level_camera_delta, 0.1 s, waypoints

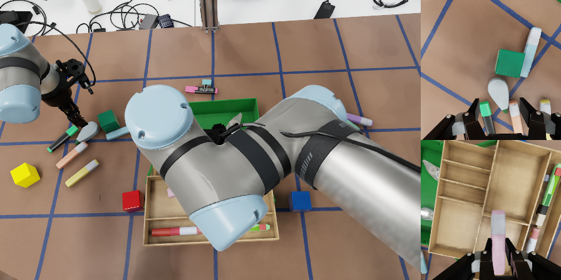R -73 578 153, 0 100 0, 28 -1 -96, 23. L -439 704 406, -1 100 -1, 59 0 -81, 65. Camera 793, -5 91 41, 100 5 0

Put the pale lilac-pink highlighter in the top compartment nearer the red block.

R460504470501527500478 L501501500500498500501
